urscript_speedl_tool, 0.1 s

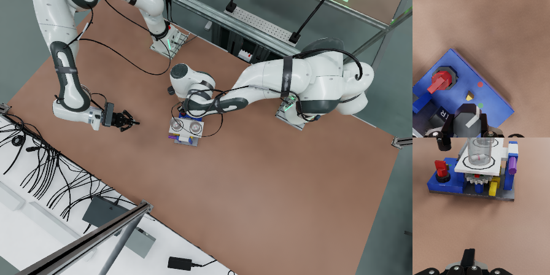R -416 866 256, 79 61 -2, -2 1 -100, 2. L -99 852 337, 0 100 -2, 82 1 58, 32. Camera 971, 0 98 19, 100 1 0

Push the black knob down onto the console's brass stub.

speedl(in_tool([0.000, 0.000, 0.000, 0.00, 0.00, 0.00]), a=5) # right
rq_move(251) # right
speedl(in_tool([0.001, 0.001, 0.039, 0.00, 0.00, 0.00]), a=5) # left
rq_move(255) # left
